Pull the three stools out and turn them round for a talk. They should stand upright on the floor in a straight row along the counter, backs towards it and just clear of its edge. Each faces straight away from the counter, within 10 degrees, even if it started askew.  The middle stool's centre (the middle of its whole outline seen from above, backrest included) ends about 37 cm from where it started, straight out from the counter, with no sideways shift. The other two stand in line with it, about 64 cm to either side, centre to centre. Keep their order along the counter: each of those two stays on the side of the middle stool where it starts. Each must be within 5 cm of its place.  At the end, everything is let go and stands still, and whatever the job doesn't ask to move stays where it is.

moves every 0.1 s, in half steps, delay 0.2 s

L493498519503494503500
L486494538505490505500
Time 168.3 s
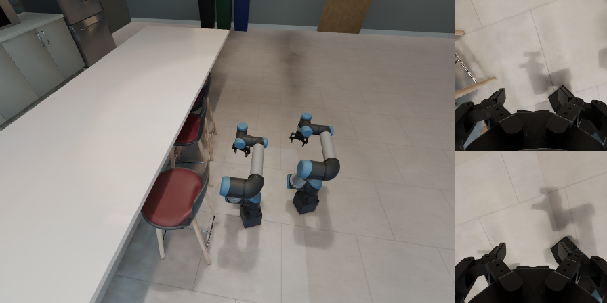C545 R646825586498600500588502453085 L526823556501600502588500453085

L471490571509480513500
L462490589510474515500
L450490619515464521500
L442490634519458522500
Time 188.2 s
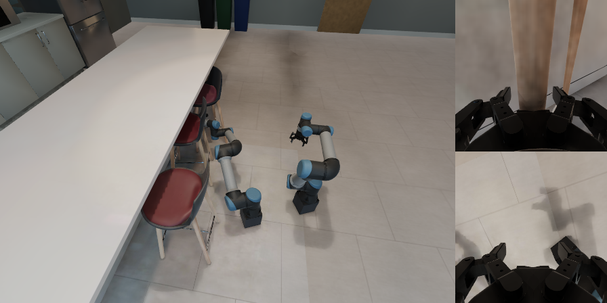C545 R646825586498600500588502453085 L414844698420524555559515580062

L499502502500500500461
L499502502500500500476
L499502502500500500490
hold
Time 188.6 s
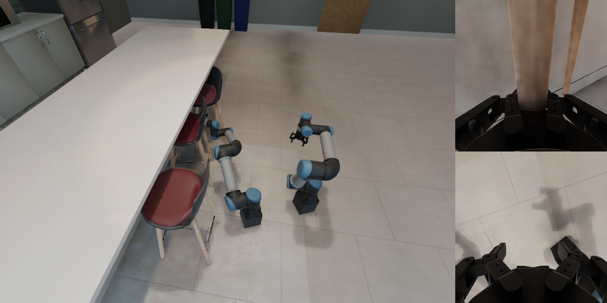C545 R646825586498600500588502453085 L413844699420524554559516580020

hold
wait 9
L502502499
L505500497
L507498496500498500500
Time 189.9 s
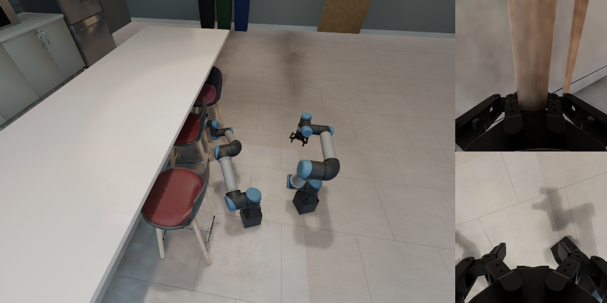C545 R646825586498600500588502453085 L413844699420524554558515580015

L509492496500496500500
L514488495500494500500
L516486494500494500500
L518484494
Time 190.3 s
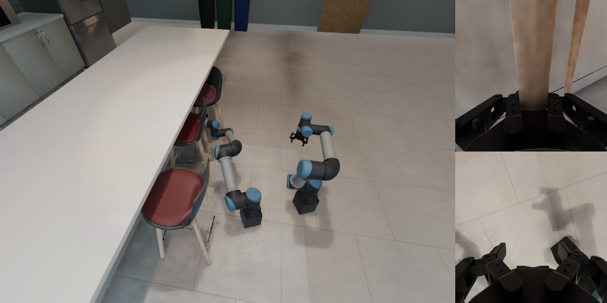C545 R646825586498600500588502453085 L413845698419525553557516581015

L518484494502496501500
L518484496502496501500
L519482497502494501500
L521480497502494501500
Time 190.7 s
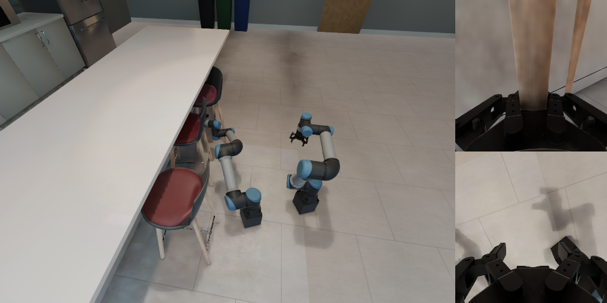C545 R646825586498600500588502453085 L415845696417525550554516583015

L522480495
L522480495502496501500
L521478497
L523478498502496501500
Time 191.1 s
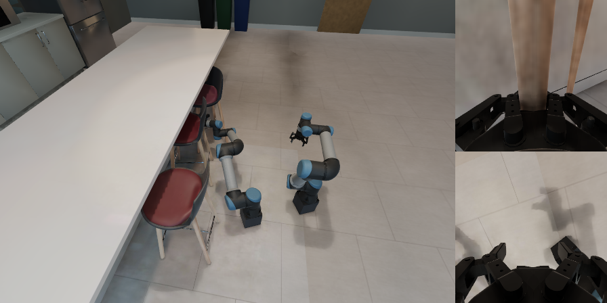C545 R646825586498600500588502453085 L417845694415525546551517585015

L523476498504496501500
L524478496504494501500
L525478498
L525478498502496501500
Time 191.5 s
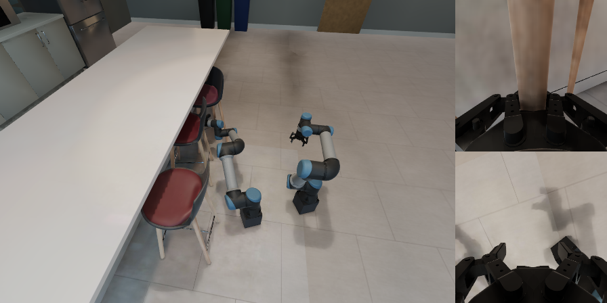C545 R646825586498600500588502453085 L419844693413524543548517586015

L525478498
L527478499502496501500
L527478499
L527480499502496499500
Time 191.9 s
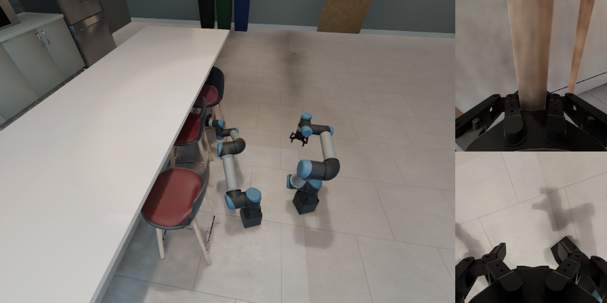C545 R646825586498600500588502453085 L422844691412524541545517588015

L527480499
L529480499504498501500
L529478499504498501500
L529478499
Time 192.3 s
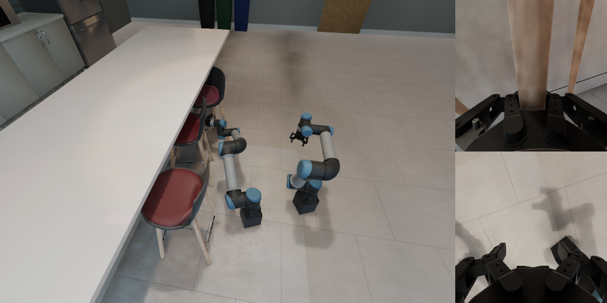C545 R646825586498600500588502453085 L424843690411525538543517589015

L529480499502498499500
L529480499
L529480499502498501500
L529480501
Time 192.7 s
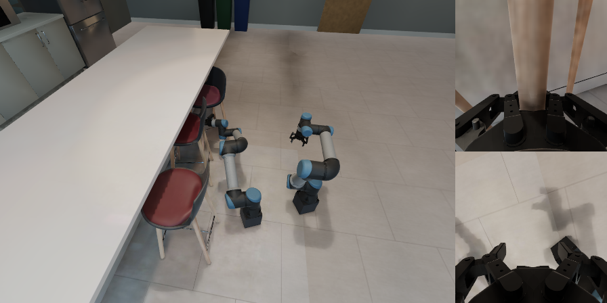C545 R646825586498600500588502453085 L428843689410525537541517590015

L529480501502498501500
L531482502
L531482502
L531482502502500499500
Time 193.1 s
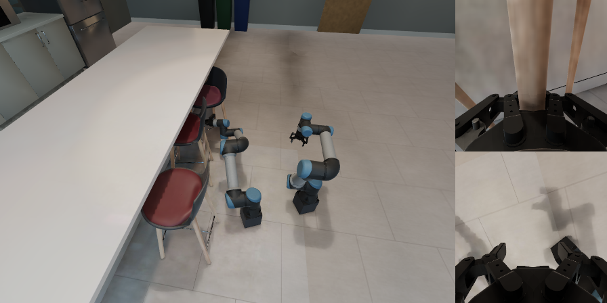C545 R646825586498600500588502453085 L431842688410524535539517590015

L531482502
L531480502
L530480504502500501500
L530482504
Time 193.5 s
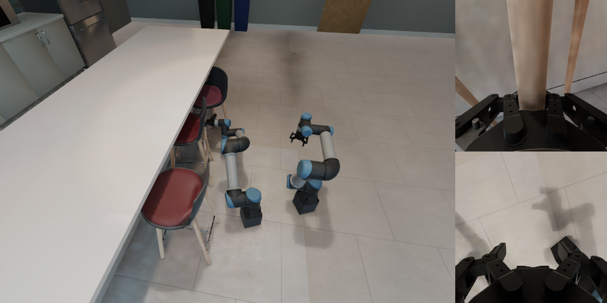C545 R646825586498600500588502453085 L434842687409525534539517591015

L530482504
L531482502502500499500
L530482504
L530482504
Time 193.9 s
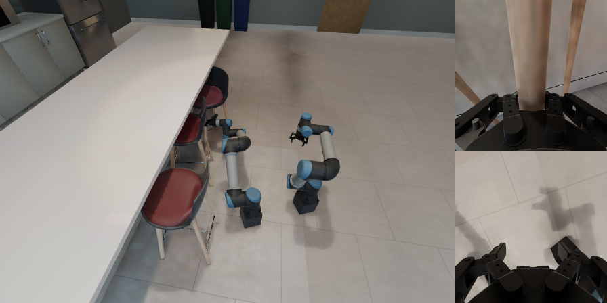C545 R646825586498600500588502453085 L437842687409525533538517591015

L532482504
L532482504
L532482504
L530482506
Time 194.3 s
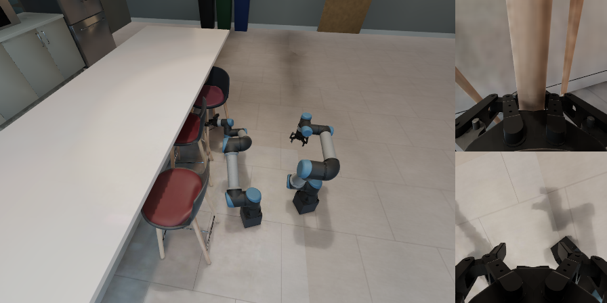C545 R646825586498600500588502453085 L440841687409525532537517591015

L532482504
L531482506502500499500
L534482505
L531482506
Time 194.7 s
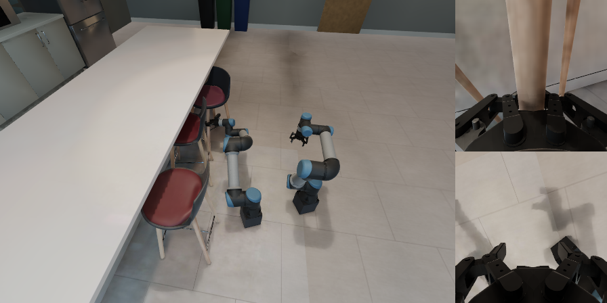C545 R646825586498600500588502453085 L444841686409525532537517591015

L533480507
L531482506
L533482507
L533482507502502499500
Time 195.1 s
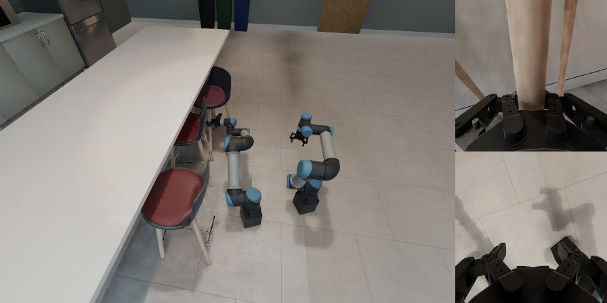C545 R646825586498600500588502453085 L447841686409526532537516592015

L535482507
L535482507503504497500
L535482507
L533482507
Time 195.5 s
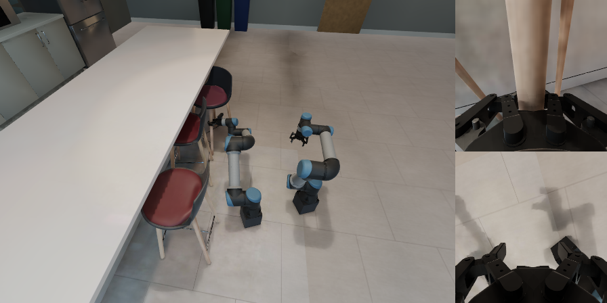C545 R646825586498600500588502453085 L451840687409526532537516592015

L533482507
L529480508
L527482507
L525484507
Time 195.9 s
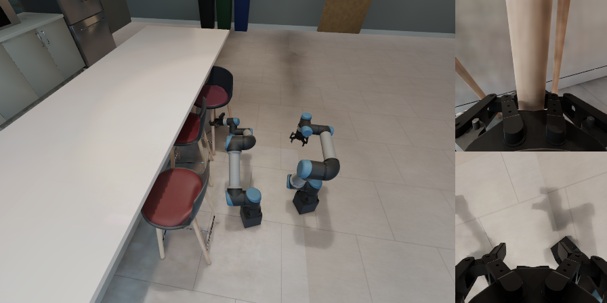C545 R646825586498600500588502453085 L454840687409527533538516591015

L527484507501504498500
L525484509
L523484508
L523484506
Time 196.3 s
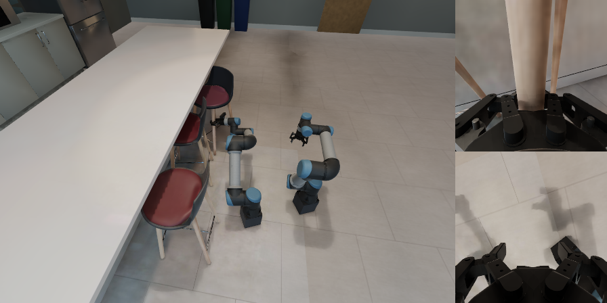C545 R646825586498600500588502453085 L457840687410528533538516591015

L523486506
L523486506
L521484508
L521484508
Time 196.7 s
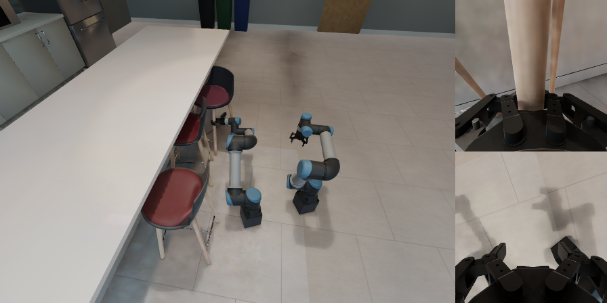C545 R646825586498600500588502453085 L459840688410528533538516591015

L521482508
L521480508
L519480507
L519480507
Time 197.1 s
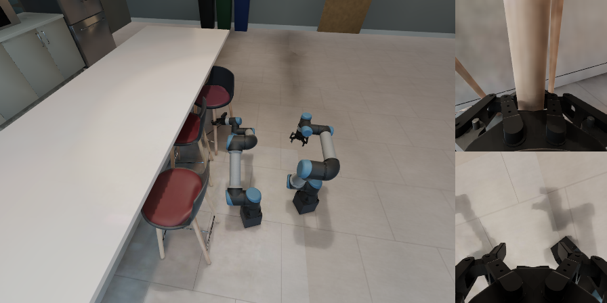C545 R646825586498600500588502453085 L460839688410528533538516591015

L519480507
L519480507504504499500
L519480507
L517480505
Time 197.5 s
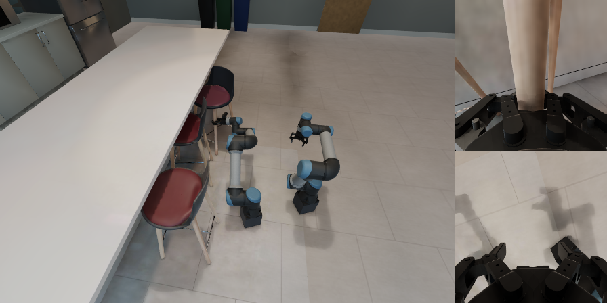C545 R646825586498600500588502453085 L461839688410528533539516591015

L517480505
L517480505
L519482507
L517482507
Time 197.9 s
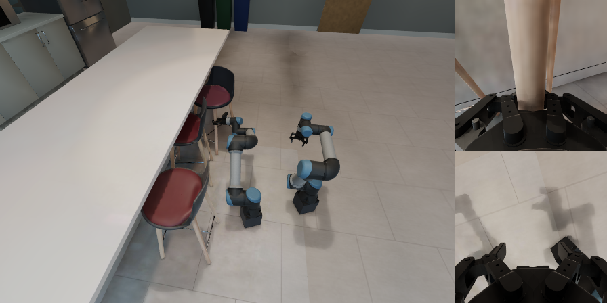C545 R646825586498600500588502453085 L462839688410528534539516591015

L515482506
L513482506
L513482506
L513482506
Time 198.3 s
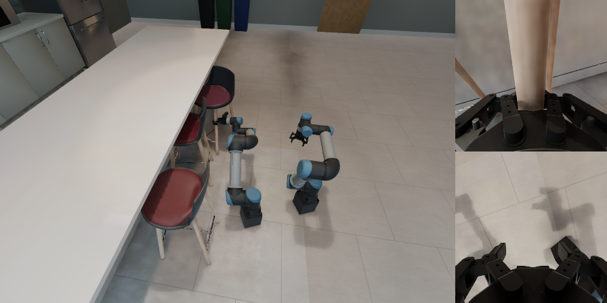C545 R646825586498600500588502453085 L462839689410528534539516591015

L500500500500500500500
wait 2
L505492503
L505492503
L506494502
L506494502
L506494502
L505494503
L505494503
L505494503
L506494502
L506494502
L504494501
L504494501
L508494502502500499500
L510494503504500499500
L514494504
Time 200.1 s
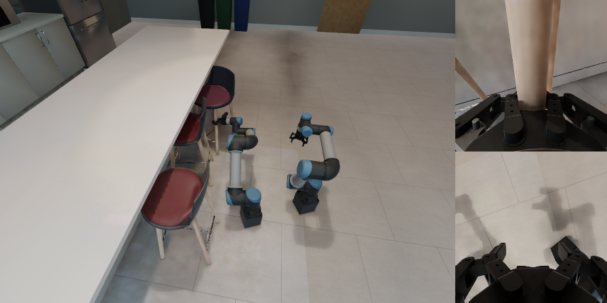C545 R646825586498600500588502453085 L462840688410528534539516591015

L517494505
L519498505
L523496508501502498500
L527496509
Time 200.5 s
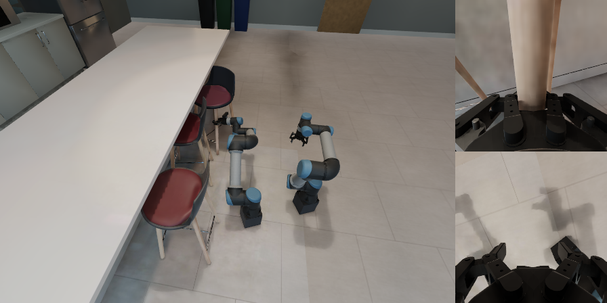C545 R646825586498600500588502453085 L463839689410528534539514591015

L530496510501504498500
L534496511
L536494512501506498500
L540494513
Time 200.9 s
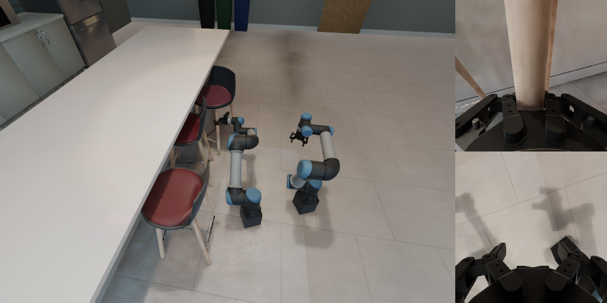C545 R646825586498600500588502453085 L466839690410528534539514591015

L542494513501506496500
L542494515
L542494515503504497500
L542494515502504499500
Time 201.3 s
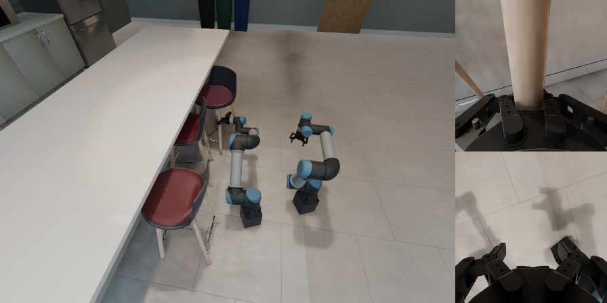C545 R646825586498600500588502453085 L471839691411529536541514590015

L543496516501506498500
L543496518501506498500
L544496520501506496500
L542496519
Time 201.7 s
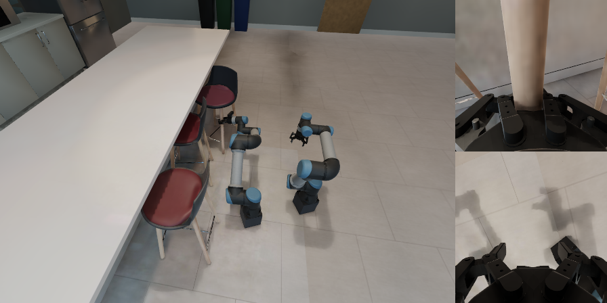C545 R646825586498600500588502453085 L477839693412530538543513589015

L542498519
L542496519501504498500
L542498519501506496500
L541500519501506496500
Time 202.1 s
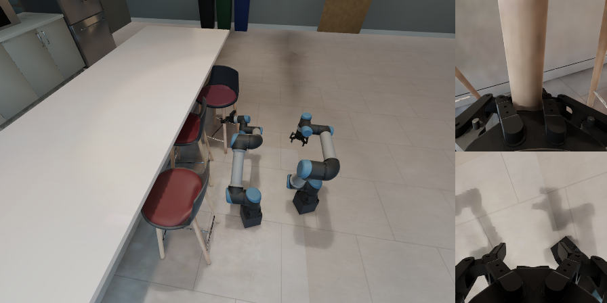C545 R646825586498600500588502453085 L483839696413531540545512589015

L539500518
L541500519501504498500
L539500518
L539500518501506498500
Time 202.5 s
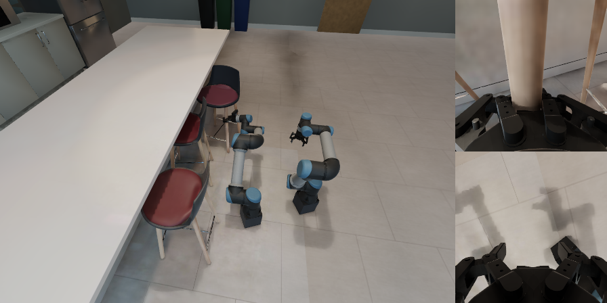C545 R646825586498600500588502453085 L489838699415532542547511588015

L537502518
L537502518501506498500
L534502519
L534502519501504496500
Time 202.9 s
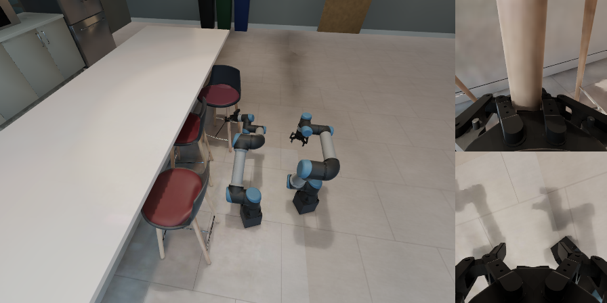C545 R646825586498600500588502453085 L494838701416532544549511587015

L534502519
L533504517501504498500
L532502519501504498500
L530502518501506498500
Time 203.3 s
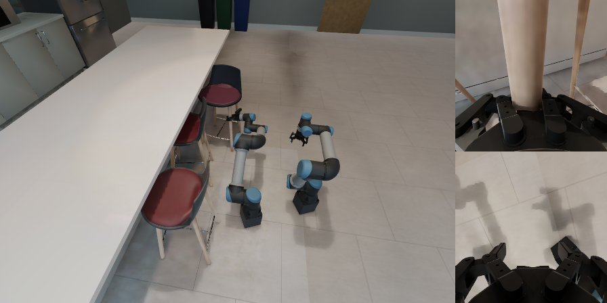C545 R646825586498600500588502453085 L498838704417533545550510586015

L532504519
L531504516
L530504518501504498500
L530504518
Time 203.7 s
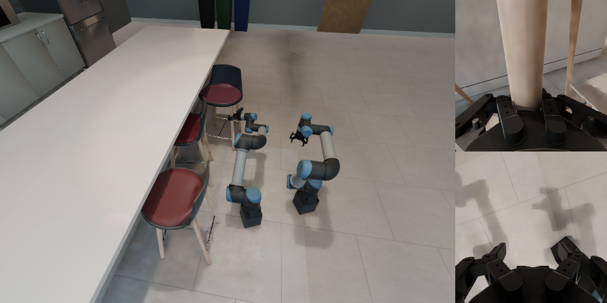C545 R646825586498600500588502453085 L502838707418534547552509585015

L530504518501506498500
L531504516
L531504516501506498500
L530504518
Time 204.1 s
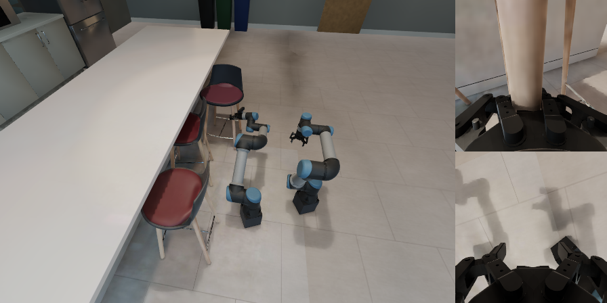C545 R646825586498600500588502453085 L506838709419534548554508584015

L528504518501504496500
L528504518502504499500
L528504518502506499500
L528504518
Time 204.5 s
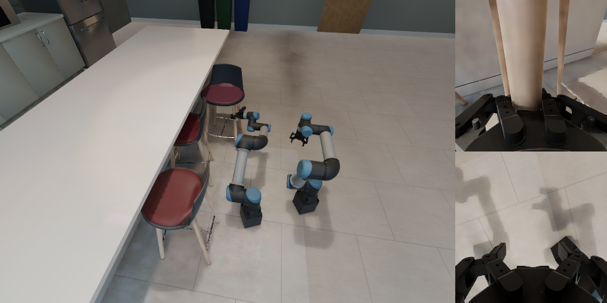C545 R646825586498600500588502453085 L510838712421535550555507583015

L528504518499506498500
L529504516
L528504518501506498500
L526504517
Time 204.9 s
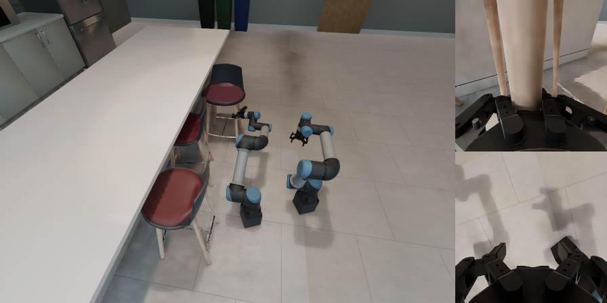C545 R646825586498600500588502453085 L513837714422535552557507582015

L526504517501506496500
L526504517
L526504517501506498500
L526504517
